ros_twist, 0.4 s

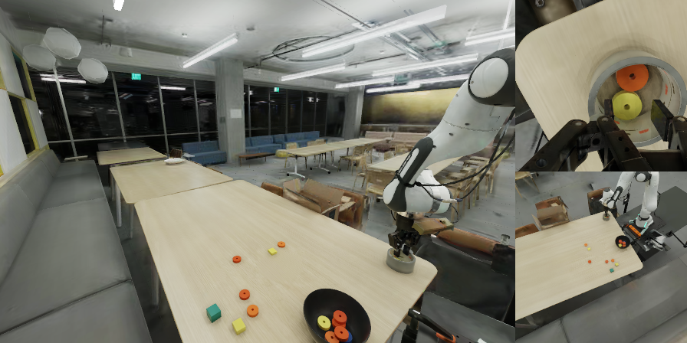R 303 -332 55, 0 0 -100, 52 85 0, 38. Camera 206 570 587, 68 -69 -26, -71 -70 -1

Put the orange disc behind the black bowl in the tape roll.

twist: {linear: {x: 0.055, y: 0.022, z: 0.137}, angular: {x: -0.02, y: -0.02, z: 0.00}}
gripper: {position: 0.059}
